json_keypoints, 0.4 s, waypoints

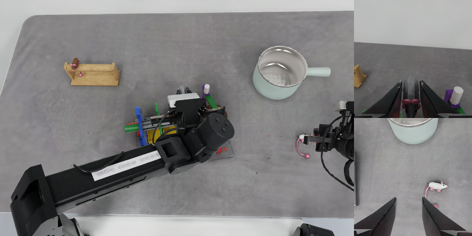R 259 -326 215, 59 11 -80, 2 -99 -12, 27. L 348 11 246, 95 17 -28, 17 -98 -1, 17. Camera -1 2 866, 41 4 -91, 2 -100 -3
{"right": {"points": [188.1, -339.7, 310.7, 258.2, -303.0, 217.5, 259.2, -349.4, 211.7]}, "left": {"points": [234.8, -9.1, 279.1, 351.4, -6.7, 245.4, 345.0, 29.4, 245.9]}}

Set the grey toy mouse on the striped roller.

{"right": {"points": [188.1, -339.7, 310.6, 258.2, -302.9, 217.4, 259.3, -349.7, 211.6]}, "left": {"points": [231.3, -11.8, 266.6, 346.9, 0.6, 234.9, 343.0, 20.2, 235.0]}}
